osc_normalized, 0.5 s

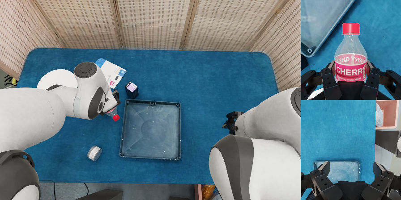R 331 -242 301, 1 0 -100, -100 -2 -1, 85. L 492 213 57, 0 0 -100, -67 74 0, 55. Camera 216 -14 875, 37 4 -93, 10 -99 0

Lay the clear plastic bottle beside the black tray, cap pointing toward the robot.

[0.000, 0.000, 0.000, 0.000, 0.000, 0.000, -1.00, -0.166, 0.204, -0.015, -0.007, -0.001, -0.515, 0.63]
